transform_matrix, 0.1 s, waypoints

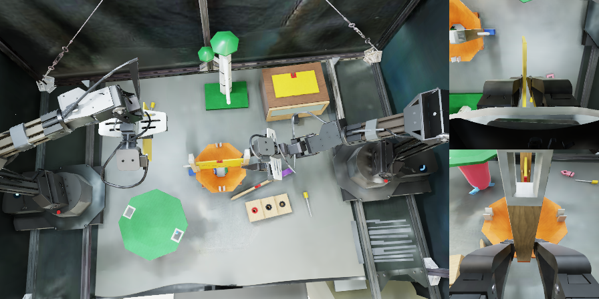R 43 -79 96, 0 83 -56, 100 1 1, 20. L 98 179 266, 0 4 -100, 2 100 4, 4. Camera -184 -12 1019, 28 -1 -96, -9 -100 -1
right matrix: -0.008 1.000 -0.002 0.043 0.564 0.007 0.826 -0.079 0.826 0.006 -0.564 0.096; gripper: 0.020
left matrix: -1.000 0.020 -0.004 0.098 0.020 0.999 0.036 0.179 0.004 0.036 -0.999 0.266; gripper: 0.004

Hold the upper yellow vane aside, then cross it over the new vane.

right matrix: -0.007 1.000 -0.003 0.042 0.564 0.006 0.826 -0.078 0.826 0.005 -0.564 0.096; gripper: 0.000
left matrix: -1.000 0.002 0.004 0.102 0.002 1.000 -0.015 0.188 -0.004 -0.014 -1.000 0.266; gripper: 0.000
